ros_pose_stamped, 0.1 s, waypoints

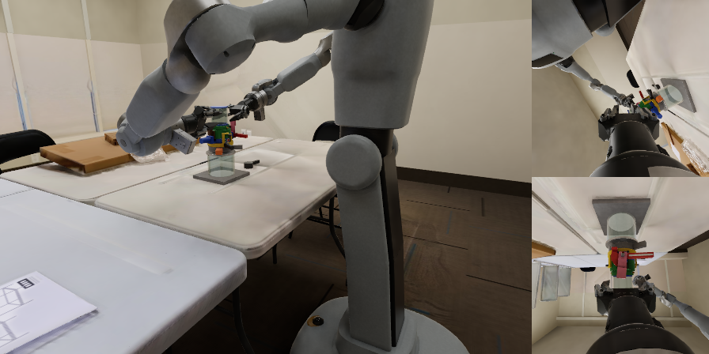R 518 -12 212, 6 96 -26, -100 7 0, 80. L 405 152 242, 5 -100 0, 46 2 -89, 35. Camera -246 975 371, 49 -82 -29, -86 -51 0
right_pose: {position: {x: 0.5176, y: -0.0123, z: 0.2120}, orientation: {x: -0.542, y: 0.581, z: 0.415, w: 0.443}}
right_gripper: {position: 0.0799}
left_pose: {position: {x: 0.4048, y: 0.1521, z: 0.2420}, orientation: {x: 0.151, y: 0.690, z: -0.684, w: 0.183}}
left_gripper: {position: 0.0354}

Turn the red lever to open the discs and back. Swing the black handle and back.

right_pose: {position: {x: 0.5174, y: -0.0293, z: 0.2195}, orientation: {x: -0.543, y: 0.578, z: 0.417, w: 0.444}}
right_gripper: {position: 0.0406}
left_pose: {position: {x: 0.4068, y: 0.1437, z: 0.2373}, orientation: {x: 0.155, y: 0.707, z: -0.665, w: 0.183}}
left_gripper: {position: 0.0339}
